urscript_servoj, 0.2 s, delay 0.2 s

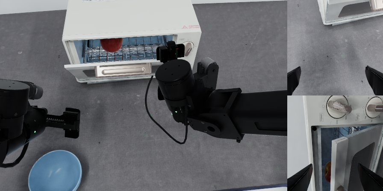R joints 51 89 48 17 45 106, 362 -55 171, 95 5 -31, -31 -3 -95, 64. L joints -25 49 38 -33 -8 -6, 259 210 148, 69 -18 -70, -25 -97 0, 91. Camera -38 38 605, 57 -6 -82, -11 -99 0
servoj([0.8981, 1.5575, 0.8370, 0.3043, 0.7858, 1.8561]) # right
rq_move(78) # right
servoj([-0.4303, 0.8595, 0.6662, -0.5702, -0.1401, -0.1098]) # left
rq_move(4) # left

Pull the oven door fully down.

servoj([0.8518, 1.5490, 0.9343, 0.0018, 0.6828, 1.9736]) # right
rq_move(182) # right
rq_move(0) # left
